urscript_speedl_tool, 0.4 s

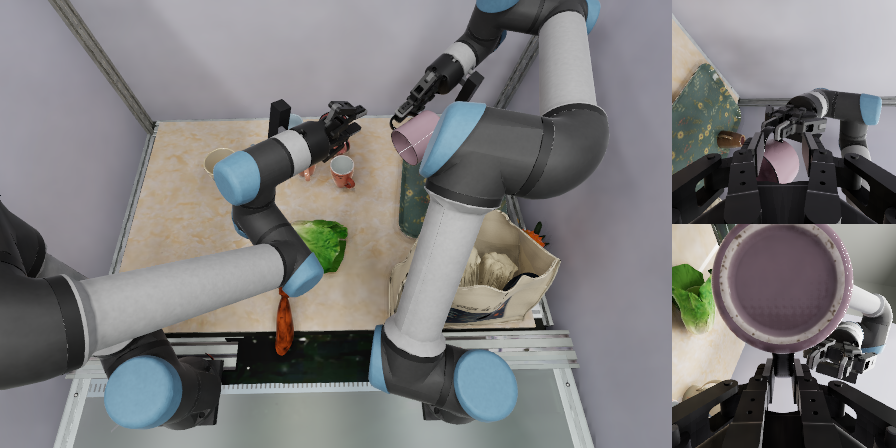R 143 579 558, -72 19 -66, -2 -97 -25, 15. L 34 530 488, 69 27 67, 24 -96 14, 34. Camera 909, -1 90 44, 100 1 0

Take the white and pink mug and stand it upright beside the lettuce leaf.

speedl(in_tool([-0.057, 0.050, 0.031, -0.22, -0.19, 0.22]), a=5) # right
rq_move(254) # right
speedl(in_tool([-0.058, 0.051, 0.026, -0.29, 0.06, -0.08]), a=5) # left
rq_move(152) # left
